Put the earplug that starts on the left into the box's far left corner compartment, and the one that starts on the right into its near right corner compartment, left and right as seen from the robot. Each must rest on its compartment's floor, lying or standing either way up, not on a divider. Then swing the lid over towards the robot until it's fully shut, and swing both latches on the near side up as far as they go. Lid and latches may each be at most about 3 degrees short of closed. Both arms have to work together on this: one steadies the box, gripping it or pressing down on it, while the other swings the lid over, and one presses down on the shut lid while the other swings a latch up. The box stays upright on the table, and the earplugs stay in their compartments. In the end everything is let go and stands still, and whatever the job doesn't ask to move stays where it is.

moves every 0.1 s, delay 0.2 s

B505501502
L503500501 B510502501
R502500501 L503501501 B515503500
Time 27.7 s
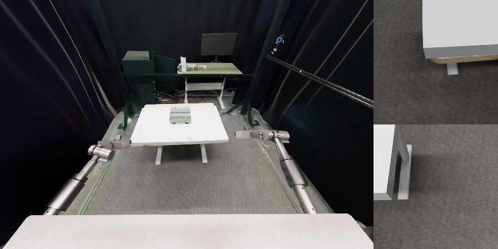C541 R598667415501570572600497502078e604627271 L387672403500566575600503497078e382628255 E500541

L502500500 B518503500
B518504500
B518504500
B518504500
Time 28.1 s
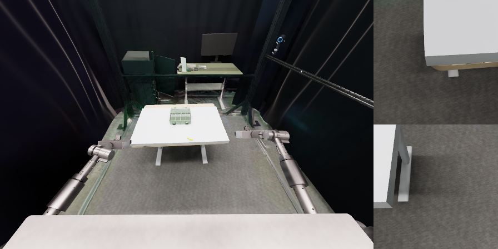C541 R600665416499570572600497503078e609624271 L390670400499566575600503499078e387626252 E500541

B519504500
B519504500
B519504500
B519504500
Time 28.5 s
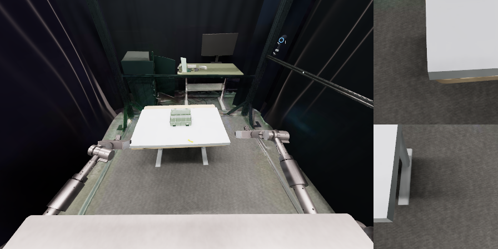C541 R599667414500570572600497502078e606627269 L389672401500566575600503498078e384628252 E500541

B518504500
B518504500
B518504500
B519504500
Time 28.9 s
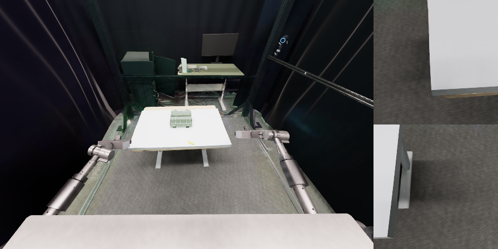C541 R597668415500570572600497502078e605628270 L387673401499566575600503498078e383629253 E500541

B519504500
B519504500
B519504500
B518504500
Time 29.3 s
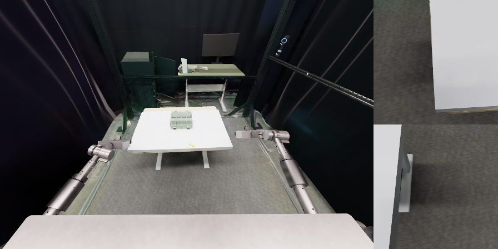C541 R597666415500570572600497502078e604625270 L386671401500566575600503498078e382627253 E500541

B518504500
B518503500
B519503500
B519504500
